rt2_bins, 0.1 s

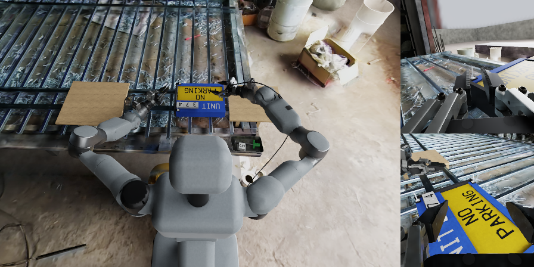R 684 -85 260, 48 81 -35, 86 -51 0, 80. L 722 202 198, 80 -60 4, -60 -80 1, 16. Camera -197 8 1206, 51 -1 -86, 2 -100 3

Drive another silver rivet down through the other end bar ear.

0 126 125 131 128 128 128 51 124 130 130 128 128 128 214
